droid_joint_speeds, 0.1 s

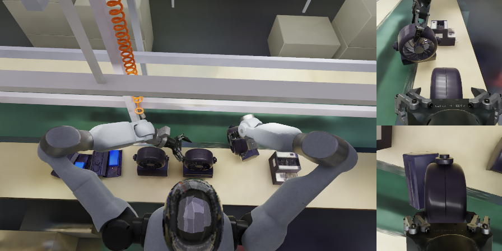R joints 73 60 -132 110 -35 24 -20, 520 -259 236, 38 -2 -93, -27 96 -12, 79. L joints 125 47 -66 -109 -82 1 30, 405 -8 258, 1 -76 -65, -100 -1 0, 101. Camera -86 19 1341, 51 0 -86, 3 -100 2

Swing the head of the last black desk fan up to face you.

[0.08, 0.11, -0.09, 0.35, -0.52, -0.17, -0.13, 0.62, 0.00, 0.00, 0.00, 0.00, 0.00, 0.00, 0.00, 0.00]
